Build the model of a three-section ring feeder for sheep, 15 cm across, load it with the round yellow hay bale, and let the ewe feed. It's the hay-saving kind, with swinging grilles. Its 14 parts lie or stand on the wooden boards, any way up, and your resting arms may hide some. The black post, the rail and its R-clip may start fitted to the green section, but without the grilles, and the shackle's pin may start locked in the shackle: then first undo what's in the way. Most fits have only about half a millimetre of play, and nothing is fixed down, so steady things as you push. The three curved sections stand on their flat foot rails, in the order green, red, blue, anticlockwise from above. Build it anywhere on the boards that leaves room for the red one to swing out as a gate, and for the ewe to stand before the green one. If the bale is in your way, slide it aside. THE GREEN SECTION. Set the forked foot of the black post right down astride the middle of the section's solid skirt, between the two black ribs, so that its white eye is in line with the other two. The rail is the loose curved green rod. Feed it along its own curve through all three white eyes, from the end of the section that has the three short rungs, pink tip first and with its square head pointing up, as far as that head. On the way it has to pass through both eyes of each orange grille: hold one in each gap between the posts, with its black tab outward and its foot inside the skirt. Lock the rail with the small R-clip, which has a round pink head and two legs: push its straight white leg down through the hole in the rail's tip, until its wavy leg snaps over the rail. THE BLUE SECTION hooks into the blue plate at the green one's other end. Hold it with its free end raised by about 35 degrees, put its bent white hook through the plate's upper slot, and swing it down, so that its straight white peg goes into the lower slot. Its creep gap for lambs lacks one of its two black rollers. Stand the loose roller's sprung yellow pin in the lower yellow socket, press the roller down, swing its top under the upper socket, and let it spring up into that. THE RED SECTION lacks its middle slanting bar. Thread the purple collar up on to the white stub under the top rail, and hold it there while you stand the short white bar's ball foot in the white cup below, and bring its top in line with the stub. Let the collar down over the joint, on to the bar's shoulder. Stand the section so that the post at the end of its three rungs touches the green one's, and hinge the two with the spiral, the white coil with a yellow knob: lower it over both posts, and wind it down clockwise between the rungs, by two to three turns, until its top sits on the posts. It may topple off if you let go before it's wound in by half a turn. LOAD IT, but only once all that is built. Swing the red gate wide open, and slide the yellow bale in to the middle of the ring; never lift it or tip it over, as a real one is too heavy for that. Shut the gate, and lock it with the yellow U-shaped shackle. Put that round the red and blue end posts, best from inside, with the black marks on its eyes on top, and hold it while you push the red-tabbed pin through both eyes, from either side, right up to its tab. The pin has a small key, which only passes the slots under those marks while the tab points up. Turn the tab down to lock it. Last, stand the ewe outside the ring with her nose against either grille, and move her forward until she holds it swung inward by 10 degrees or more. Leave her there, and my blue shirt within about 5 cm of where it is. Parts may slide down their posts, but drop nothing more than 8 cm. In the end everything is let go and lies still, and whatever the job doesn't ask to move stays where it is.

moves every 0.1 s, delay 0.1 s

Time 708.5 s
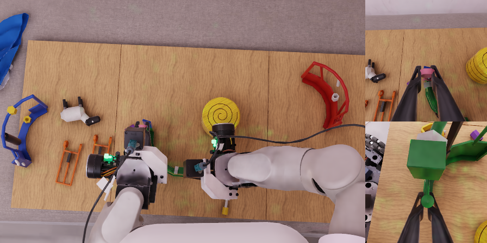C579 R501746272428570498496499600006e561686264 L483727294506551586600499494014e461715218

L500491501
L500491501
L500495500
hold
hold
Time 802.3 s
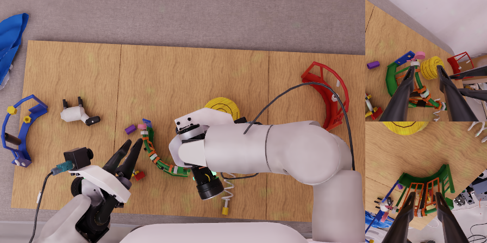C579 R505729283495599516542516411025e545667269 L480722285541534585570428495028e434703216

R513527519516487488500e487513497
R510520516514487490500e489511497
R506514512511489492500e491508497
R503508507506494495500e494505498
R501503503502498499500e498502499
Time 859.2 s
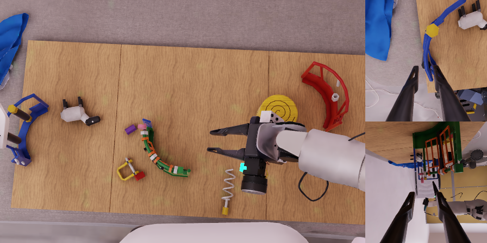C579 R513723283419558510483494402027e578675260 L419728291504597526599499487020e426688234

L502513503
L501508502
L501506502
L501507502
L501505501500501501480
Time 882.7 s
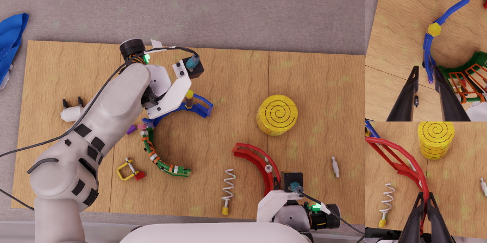C579 R544732270496569572600500506006e565709199 L494727306525596509538498407019e460683263

R500503500
hold
hold
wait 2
R500501500500501500515
R500501500500501500515
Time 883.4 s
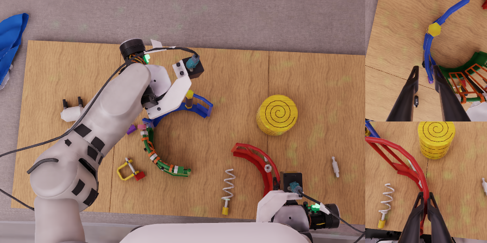C579 R544733270496569572600500506007e565709199 L494727306525596509538498407019e460683263

R500496495500500500511
R500491491
R500489490
R500491491
R500495495
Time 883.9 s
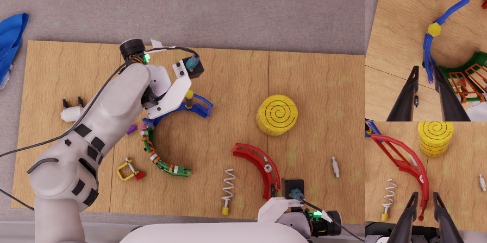C579 R544730267496569572600500505019e566707196 L494727306525596509538498407019e460683263

R500498499
hold
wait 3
L500500501e501500500
L498500503502500501500e500499500
L496500506505501502500e499499500
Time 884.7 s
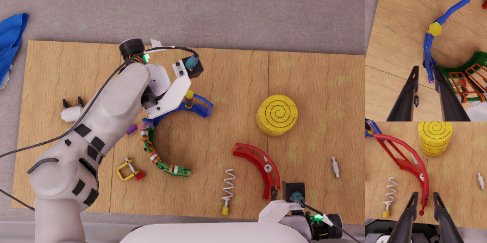C579 R544730266496569572600500505019e566707195 L493727306525596509538499407019e460683263

L493499509507501504500e498499500
L492498511509501506500e497498500
L490497513512502506500e495497500
L488496515514503507500e494497500
L487495517515503508500e494497500
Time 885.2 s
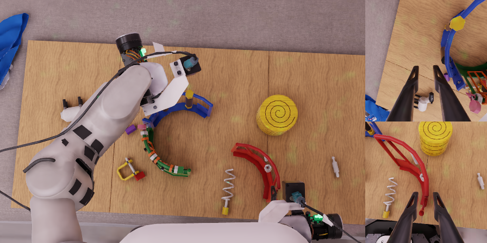C579 R544730266496569572600500505019e566707195 L489726312517595525535518408019e458682263

L488493518516504509500e495497500
L487491518518506510500e493496500
L488488519519508510500e492496499
L489486519520509511500e492496499
L491485518520511511500e492496499
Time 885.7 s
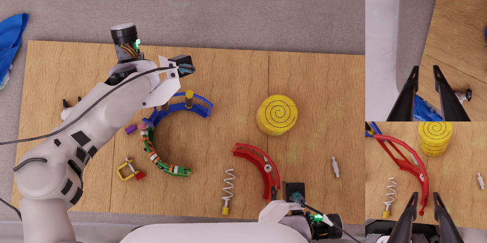C579 R544729266496569572600500505019e566707195 L483721322506584554519552416019e454681263

L492484516520513512500e491495499
L495482514520515512500e490495499
L498482511520517513500e490495498
L500483508519518513500e491495498
L502485505517519514500e491495498
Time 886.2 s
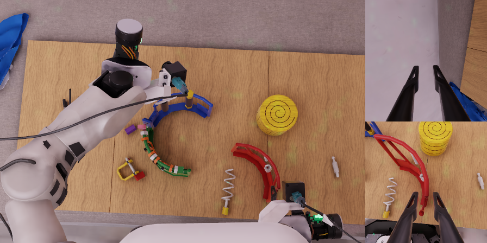C579 R544729266496569572600500505019e566707195 L481712330508560579484579441019e450678262

L504486502516520515500e491495498
L506489499515522515500e491494498
L507492495513522516500e491494497
L507495492511522517500e491495497
L507499489510523517500e491495497
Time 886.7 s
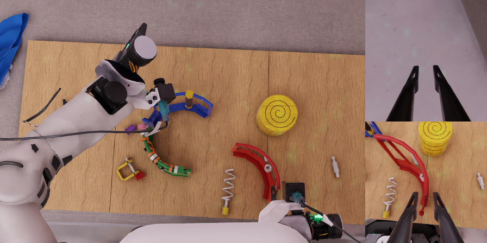C579 R544729266496569572600500505019e566707195 L484706329528542587445580479019e445675260

L506502487508522518500e491495496
L505505485507521518500e492496496
L503508484506520518500e492496496
L501510483504520518500e493496496
L499511483503519517500e493496496
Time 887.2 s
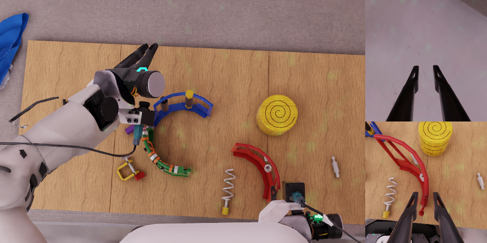C579 R544729266496569572600500505019e566707195 L487708322548543577420558517019e441673259

L497512484503516517500e494496497
L496512485502515516500e494496497
L495511486501514515500e495497497
L493511487501512514500e495497497
L493510489501510512500e496498497
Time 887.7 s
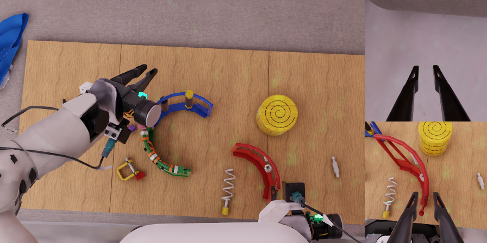C579 R544729266496569572600500505019e566707195 L486714313554555563416533543019e438671257

L494509491501508510500e497498498
L495507493500506508500e497499498
L496505494500504506500e498499499
L497503497500502503500e499499499
L498502499e500500500
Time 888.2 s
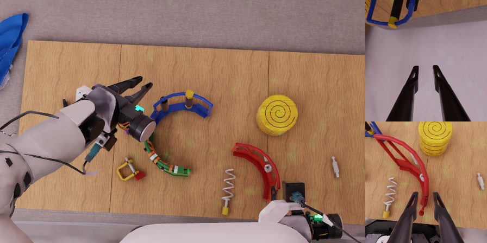C579 R544729266496569572600500505019e566707195 L484717309553563557418521553019e436671256

hold
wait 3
L498506499500502502508
L496512498500503504508
L497515496499504504500
L497515496499504504500
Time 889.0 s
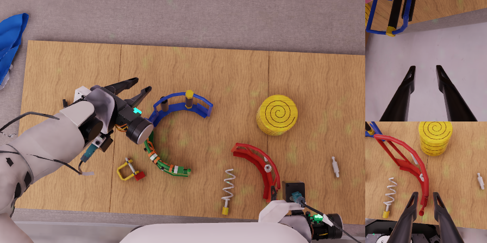C579 R544729266496569572600500505019e566707195 L483720309552565556419517556027e436671256

L497515497500503504500
L498514497500503504500
L498514495499504504500
L497514495499504504500
L496514495499504504500
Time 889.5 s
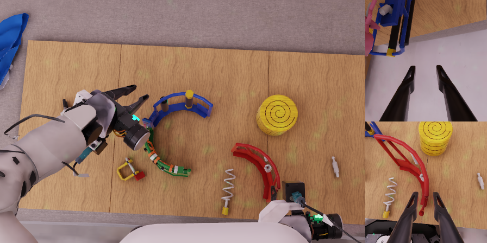C579 R544729266496569572600500505019e566707195 L481727307550569552422512561027e438673256

L497514495499505504500
L497514495499505504500
L498511496499503503500
L498511495499503503500
L497513494499504504500
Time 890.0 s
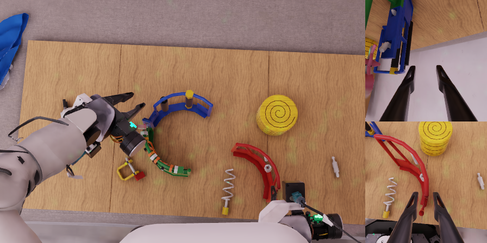C579 R544729266496569572600500505019e566707195 L479733305549573547425507566027e439675257

L496514493499505504500
L497513493499505504500
L497513493498505504500
L498509496499503502500
L497509495499503503500
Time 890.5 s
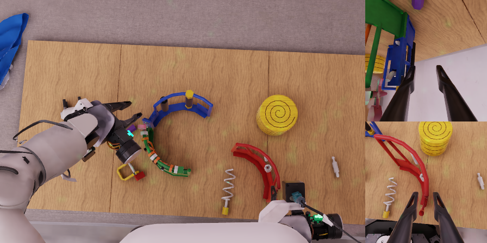C579 R544729266496569572600500505019e566707195 L477740302547578542430504572027e440677257

L497511494499504504500
L497512493498504504500
L497510494498504503500
L497509494499504502500
L498509495499503502500
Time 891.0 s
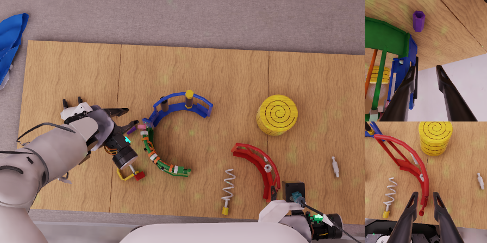C579 R544729266496569572600500505019e566707195 L475745299545581537435501576027e441679257

L499507496499503502500
L498506496499503502500
L498506496499502502500
L499506496499502502500
L499505496499502502500
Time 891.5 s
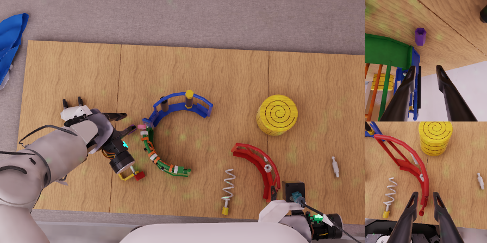C579 R544729266496569572600500505019e566707195 L474748297543583534438500579027e441680257

L499505496499502501500
L499504497499502501500
L499504497
L499504497499502501500
L499504497
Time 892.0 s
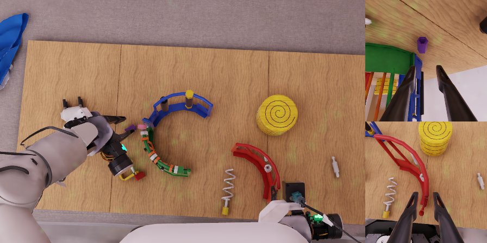C579 R544729266496569572600500505019e566707195 L473750296543585532440500580027e442681257

L500503498500502501500
L500503498
L500503498499501501500
L499503498
L499503497499502501500
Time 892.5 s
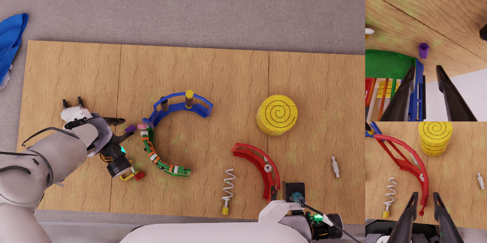C579 R544729266496569572600500505019e566707195 L472751295542586530442499582027e442681257

L499503497
L500503498
L500504498500501501500
L500503498
hold
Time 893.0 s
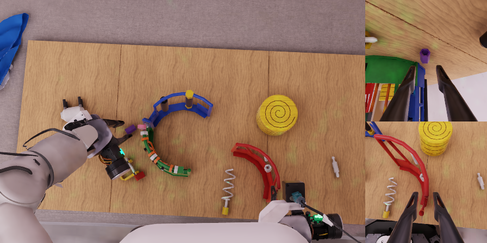C579 R544729266496569572600500505019e566707195 L472752294541586529444499583027e442682257

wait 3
L503506501
L505510502
L506511503
L504506503
L504505502
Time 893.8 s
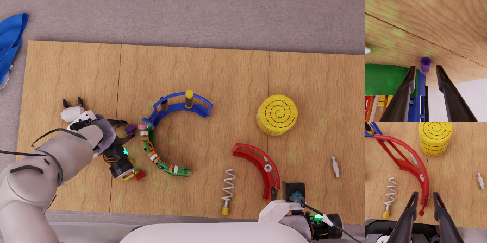C579 R544729266496569572600500505019e566707195 L473756295541587529444498583027e445685257

L504506502
L503504501499500500473
L501501501499500500473
L500499501500500500486
L501499500500500500488
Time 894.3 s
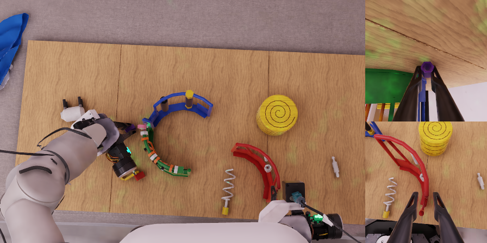C579 R544729266496569572600500505019e566707195 L474758295541587528445499583013e448687258

L500499500500500500488
L500499501500500500488
L500493501
L500488501
L500489501
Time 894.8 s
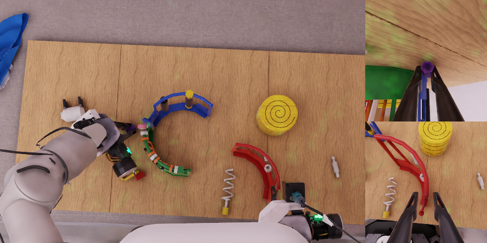C579 R544729266496569572600500505019e566707195 L474756295541587528445499583013e447685258

L500489501
L500487500
L500485501
L500486501
L500492501
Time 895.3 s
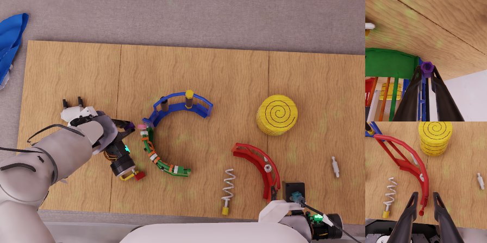C579 R544729266496569572600500505019e566707195 L474750295541587528445499583013e443681258

L500498500
hold
hold
R500498502501499499500e500501501
R498494507505497497500e503502505
R495487515512493495500e506503510
